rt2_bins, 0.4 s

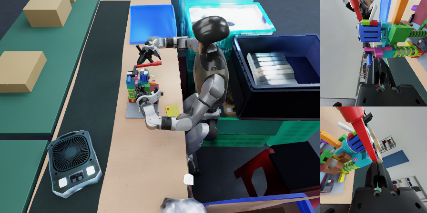R 326 -109 223, 46 88 -10, 48 -15 87, 0. L 332 19 189, 30 -95 -6, -2 6 -100, 0. Camera 260 737 948, -3 -61 -79, -100 5 0

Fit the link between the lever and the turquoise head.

0 128 131 129 128 128 130 255 126 123 129 128 127 126 255
